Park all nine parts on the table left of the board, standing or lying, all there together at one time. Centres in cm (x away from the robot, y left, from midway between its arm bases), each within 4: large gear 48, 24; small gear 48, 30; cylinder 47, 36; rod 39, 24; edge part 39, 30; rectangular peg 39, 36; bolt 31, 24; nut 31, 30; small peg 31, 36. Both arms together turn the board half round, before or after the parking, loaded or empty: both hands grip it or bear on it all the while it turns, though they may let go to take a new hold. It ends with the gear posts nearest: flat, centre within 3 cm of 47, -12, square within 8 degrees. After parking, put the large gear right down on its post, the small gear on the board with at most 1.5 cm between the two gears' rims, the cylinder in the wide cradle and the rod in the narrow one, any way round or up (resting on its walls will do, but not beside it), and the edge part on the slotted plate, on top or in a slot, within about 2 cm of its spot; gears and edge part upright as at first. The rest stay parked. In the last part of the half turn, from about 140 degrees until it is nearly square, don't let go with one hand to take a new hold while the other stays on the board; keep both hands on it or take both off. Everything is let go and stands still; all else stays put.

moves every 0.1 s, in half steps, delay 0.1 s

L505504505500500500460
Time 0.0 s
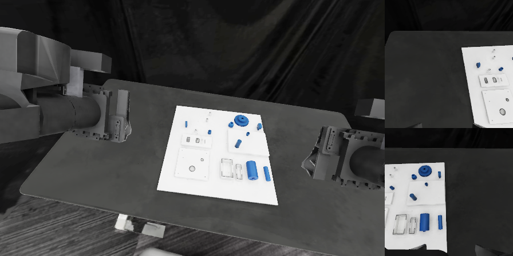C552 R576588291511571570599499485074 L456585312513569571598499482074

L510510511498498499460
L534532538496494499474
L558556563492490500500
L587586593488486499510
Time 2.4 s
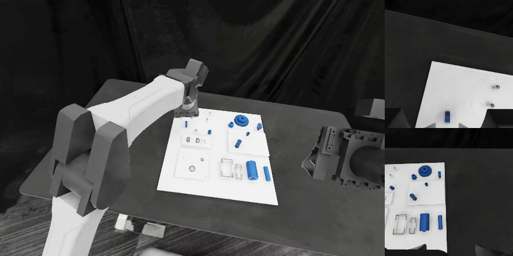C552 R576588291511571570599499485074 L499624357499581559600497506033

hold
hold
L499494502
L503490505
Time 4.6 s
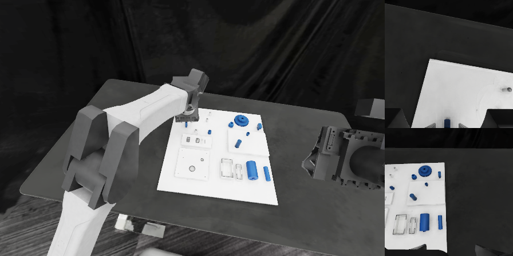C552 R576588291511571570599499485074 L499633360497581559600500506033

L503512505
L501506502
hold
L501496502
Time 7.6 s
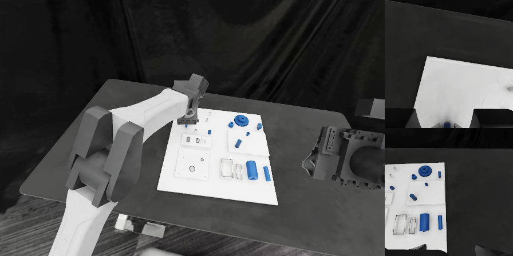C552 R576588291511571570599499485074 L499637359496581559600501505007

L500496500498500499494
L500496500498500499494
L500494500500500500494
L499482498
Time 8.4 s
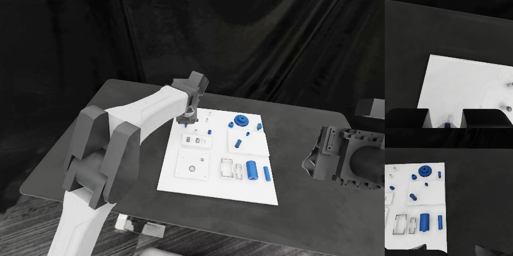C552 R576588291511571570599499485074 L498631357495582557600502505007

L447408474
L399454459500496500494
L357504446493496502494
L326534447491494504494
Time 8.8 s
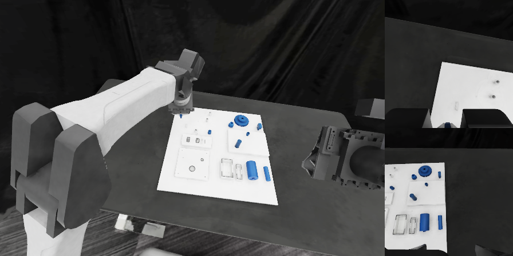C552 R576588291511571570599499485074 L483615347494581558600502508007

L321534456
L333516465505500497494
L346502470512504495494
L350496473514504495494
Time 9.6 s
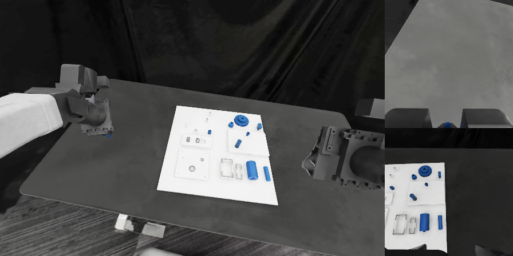C552 R576588291511571570599499485074 L431618329487582555598503519007

L472600505505514497494
L495606513507512498494
L499608520507510498494
L498588522505506497494
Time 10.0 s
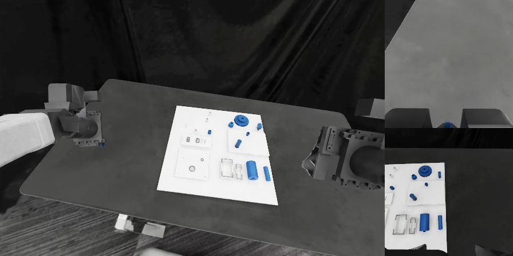C552 R576588291511571570599499485074 L428629327489582556599502515007

L498566522505506497494
L497544520507504498494
L498536516504504499494
L498540508
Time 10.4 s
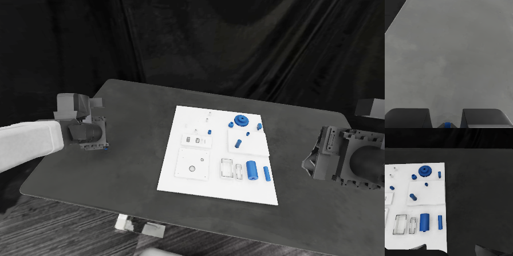C552 R576588291511571570599499485074 L428633329490580558599502515007

L498540501
L498542499
L499542498
L499542498
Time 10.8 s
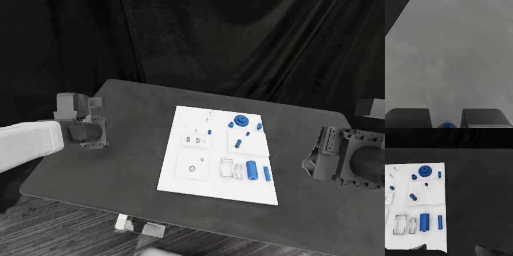C552 R576588291511571570599499485074 L428633330490580559599502514007

L499538496
L499524498
L496508501
L495498505
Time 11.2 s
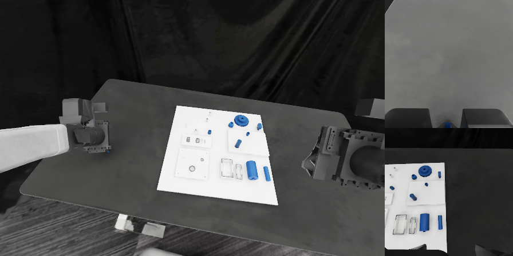C552 R576588291511571570599499485074 L428638329491581557599502513007

hold
hold
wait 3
L501502498500500500516
L501502498500500500516
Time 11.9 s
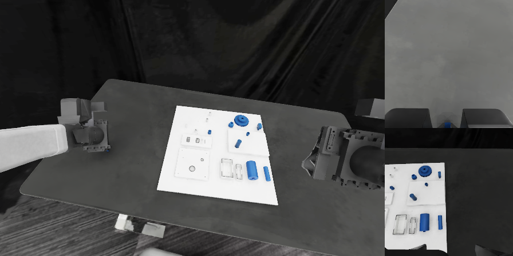C552 R576588291511571570599499485074 L428638330491581558599501513007

L501502498500500500515
hold
hold
hold
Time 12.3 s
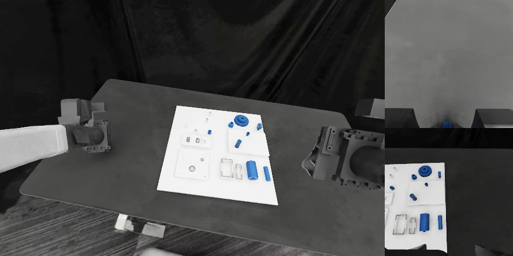C552 R576588291511571570599499485074 L428638329491581558599501513022

hold
L501486496
L502474492
L504436478
L505400464
L521392468500502500500
L536404480502506501500
L582440503500516500500
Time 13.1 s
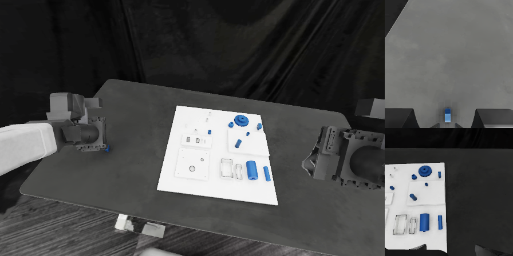C552 R576588291511571570599499485074 L430626326492580559599501511022

L626468514496526499500
L663476526496532499516
L672480538498532499516
L668488544498530499507
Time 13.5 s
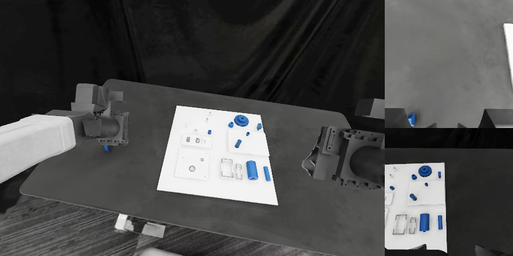C552 R576588291511571570599499485074 L453624330506580560600500491040

L665492541498528501500
L663490540499528504500
L665488541499530504500
L666486539499530504500
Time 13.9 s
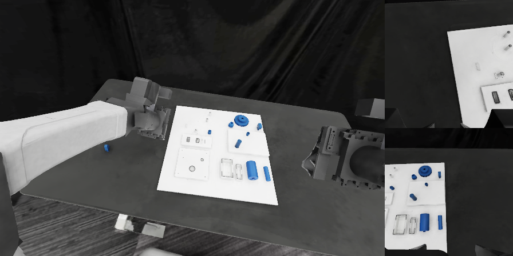C552 R576588291511571570599499485074 L486625339520579557594500467038

L666488539499530504500
L661492533497532503500
L656496528497532505500
L620498515494528507500
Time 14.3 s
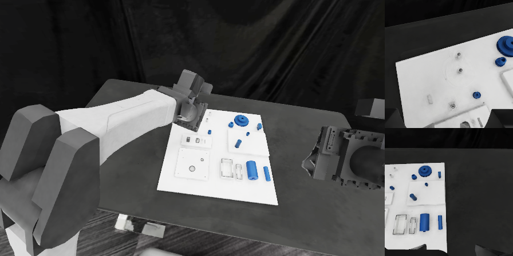C552 R576588291511571570599499485074 L510624348530578556588500453038

L591500501494524509500
L543500484492514508500
L515500481492508508500
L501500480492504506500
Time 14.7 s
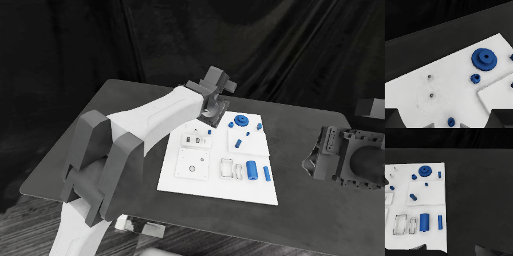C552 R576588291511571570599499485074 L521624350533578553584501446038

L502498484493504504500
L505496489495502503500
L505494489495502503500
L504496491
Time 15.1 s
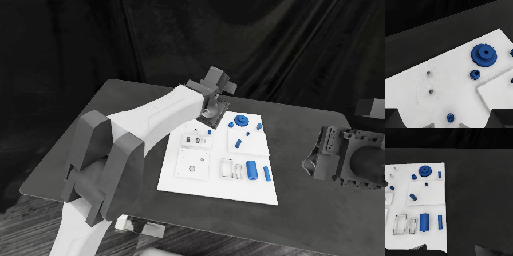C552 R576588291511571570599499485074 L521624349533579551584501445038

L504500491
L504504491
L505504495
L502502499
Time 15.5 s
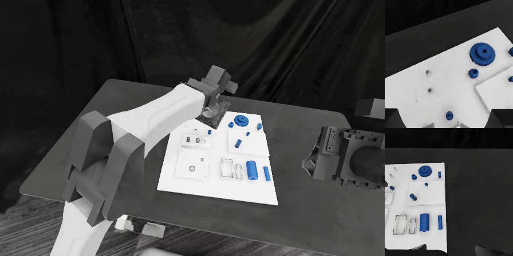C552 R576588291511571570599499485074 L522624348532581550583501444038

hold
L499496504
L499496504
L501496502
L501496502
L499496504
L499496504
L501496502
L501496502
L504502507
L509508515505500497500
L510528517
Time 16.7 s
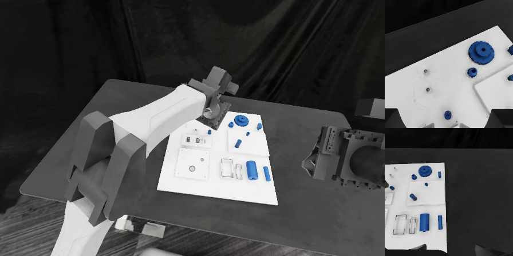C552 R576587291511571570599499485074 L522624348532580550583501444038

L512552518502500501500
L512562518
L509564515
L506546510500500500500
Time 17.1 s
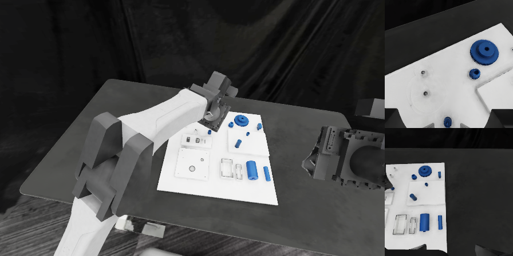C552 R576587291511571570599499485074 L523633349531582548583501444038

L504526507500500500500
L504512507
L504512507
L504508507
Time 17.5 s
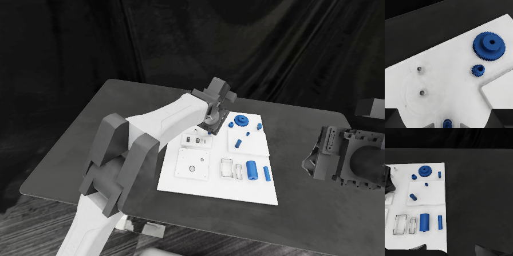C552 R576587291511571570599499485074 L523635349531582548583501444038

L504506507
L506502508
L506502508
L504502507
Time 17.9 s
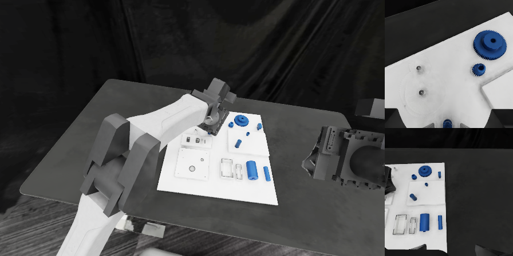C552 R576587291511571570599499485074 L523636350531582548583501444038

L503502505
L503502505
hold
hold
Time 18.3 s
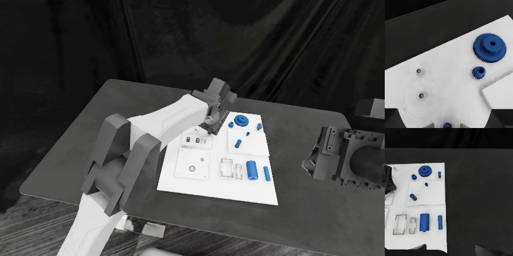C552 R576587291511571570599499485074 L523636350532581549583501444038

hold
hold
hold
hold
L498498499500500500462
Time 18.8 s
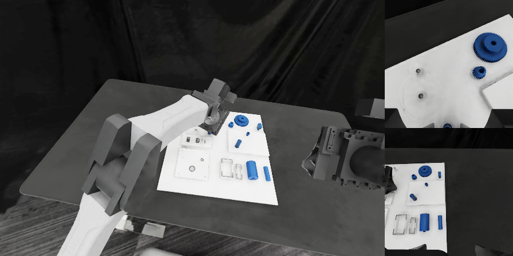C552 R576587291511571570599499485074 L523636350531582549583501444038

L498498499500500500462
L500498500500500500476
L500498500500500500491
L498498499500500500491
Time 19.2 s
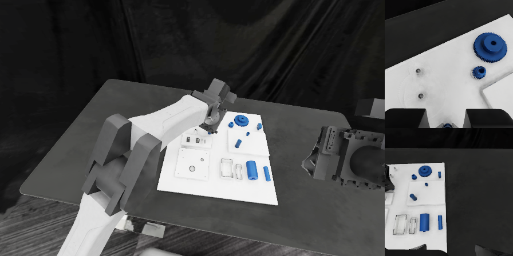C552 R576587291511571570599499485074 L523636350531582548583501444009

L500498500500500500491
L497486497
L495472495
L489432487
L485390479
L459380469502494501491
L436378461502488499491
L391400443502478499491
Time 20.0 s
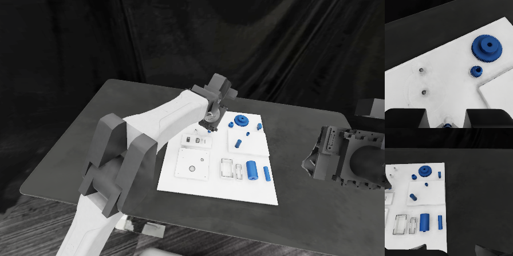C552 R576587291511571570599499485074 L521627347531582548583501444009

L352438435500466500491
L319470434500456500491
L312480445504450499491
L318474453509448498491
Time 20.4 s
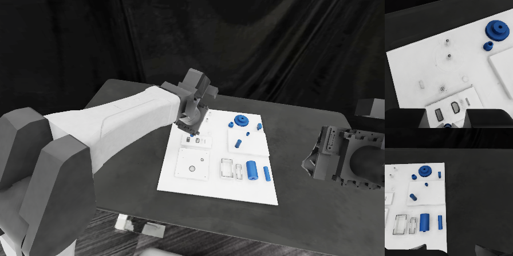C552 R576587291511571570599499485074 L497623334523585548591500457009

L326464455513448497491
L330460456517450498491
L327466451515450500491
L324474446512452501491
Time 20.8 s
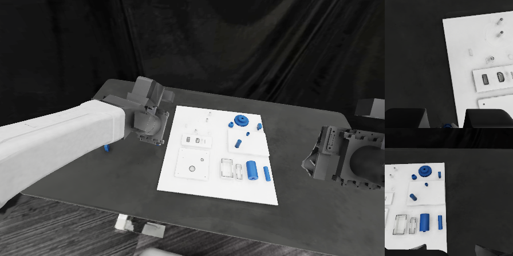C552 R576587291511571570599499485074 L466620324509584554599500483009

L323482440508452500491
L323486433506454502491
L328488431506456502491
L357504436505466503491
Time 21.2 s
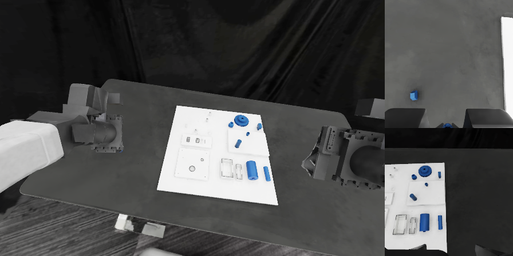C552 R576587291511571570599499485074 L436618315493582557599501512009

L387522442503476503491
L438556461502490501491
L471578476502498501491
L492582490
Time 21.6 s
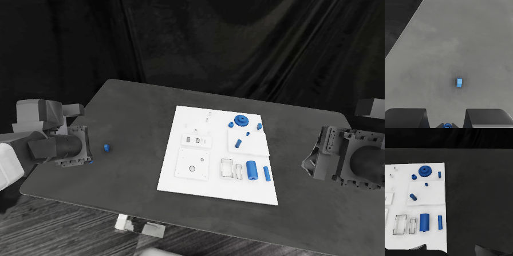C552 R576587291511571570599499485074 L425627308487583555598502521009

L498580499
L495556503
L494532507508500500491
L494512507508500500491
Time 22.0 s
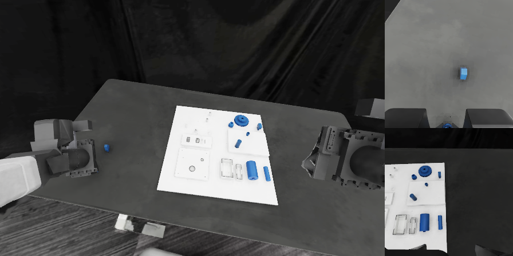C552 R576587291511571570599499485074 L425636308488583554598501520009

L495506503506500502491
L496508493
L497512487
L498514483
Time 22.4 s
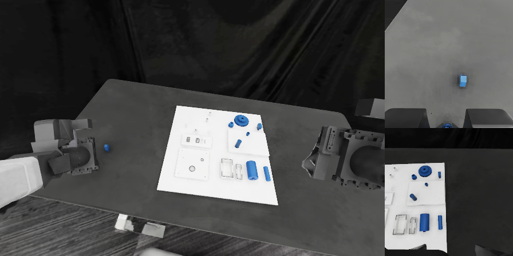C552 R576587291511571570599499485074 L425635310488581558598501519009

L498514483
L498512483
L497506489
L497500495
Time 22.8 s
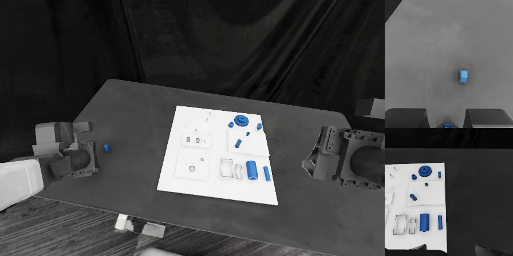C552 R576587291511571570599499485074 L425637308488582556598501519009

hold
L499496502
L499496502
L499496502
L499496502
L499496502
L499496502
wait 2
L499496502502498501516
L499496502502498501516
L499496502502498501515
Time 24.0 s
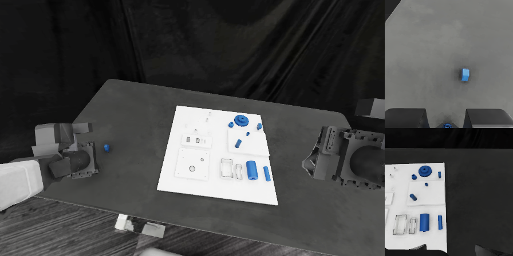C552 R576587291511571570599499485074 L425637308488582556598502520026

hold
hold
hold
hold
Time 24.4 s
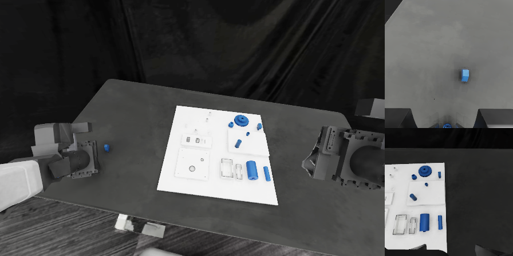C552 R576587291511571570599499485074 L424637308487582556598502520024

R498502501 L502488494
R495502503 L503476488
R482508512498500501500 L505442472
R470516519495498503500 L510418453494500498500
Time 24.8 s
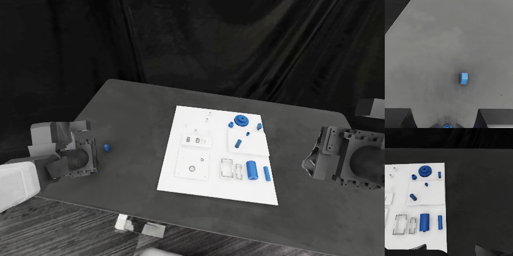C552 R576587291511571570599499486074 L424632309487579560598501520024

R457524530491500502500 L525424459491504496500
R455534540489502503500 L537438477491508496500
R453536546489504501500 L575468513493522496500
R455536546491506502500 L612488537493534494500
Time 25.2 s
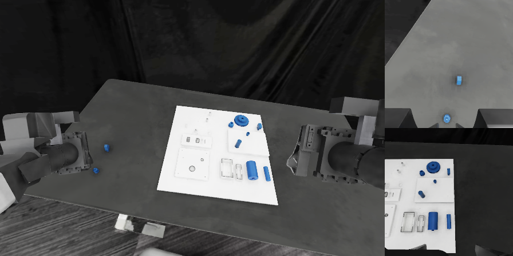C552 R567592295507575566600499490074 L428620307489577563599501516024

R456534549493506502500 L640494565500542494500
R456534551495508503500 L647496586504544493500
R455536552495508503500 L652494599510546492500
R453540554498506501500 L657490613517548492500
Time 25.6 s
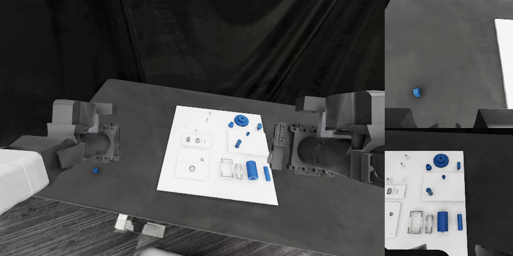C552 R558600300505580560600500491074 L454620319508576564599499488024

R451544555498506501500 L661488618519550490500
R451546555498506501500 L665490621521552491500
R451550555495506503500 L668496618521554491500
R450552557497506503500 L668502616521556491500
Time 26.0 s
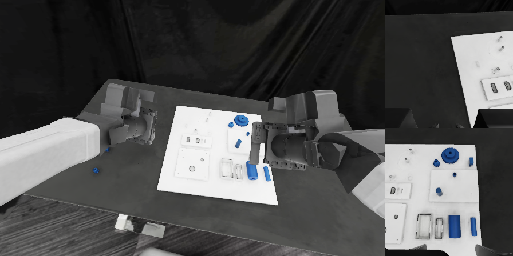C552 R551607305504582557600500492074 L475620335525571566594497467024

R449556555497506503474 L669510612520558493505
R447560554497506503474 L670516608520560493505
R447564554495504503487 L670524602520562495500
R447566554495504503509 L669530598520562495500
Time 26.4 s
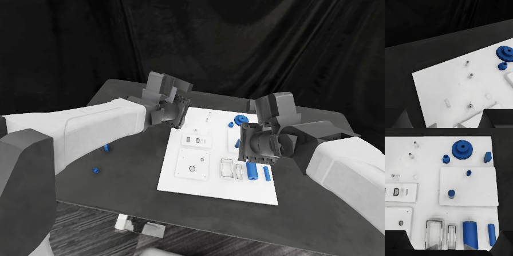C552 R542616311503585552600501492051 L500621354545563564582498443030

R454560550 L647534577516554496500
R460552541499504502500 L625536559513548497500
R475534533 L580536525504534501500
R485520527504506501500 L548536504499524504500
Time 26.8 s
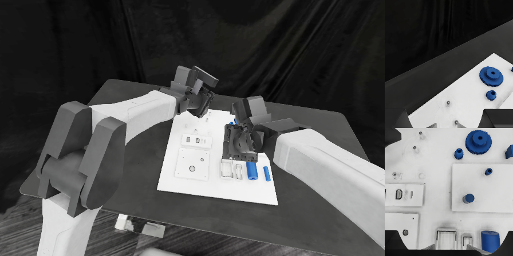C552 R536624315502587549600502493048 L519622368561553559568503427030

R492510523504506501500 L524540486492516506500
R493508521504504499500 L517542484490512506500
R495510517 L515544483488510505500
R496512515 L515546483488510505500
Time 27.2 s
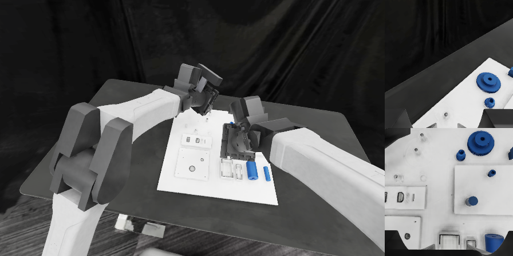C552 R536624316502586550600503492048 L521621368563552558566504425030

R496512515 L512546485488508505500
R495512511 L512546485488508505500
R496508507 L510544484490508506500
R499502504 L508532486492506506500
